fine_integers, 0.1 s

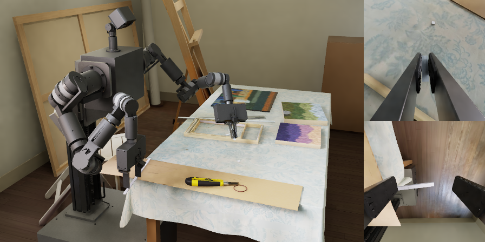R 287 -415 65, -2 1 -100, -2 -100 0, 86. L 558 151 70, 31 -51 -80, -82 -57 5, 9. Camera 951 -1677 823, -32 88 -34, 94 34 0
28690,-41463,6535,-31361,258,389,8592,55817,15085,6996,24052,-12338,7645,890

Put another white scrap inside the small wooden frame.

28689,-41466,6528,-31361,262,396,8592,52459,19342,5311,23037,-13348,7027,0
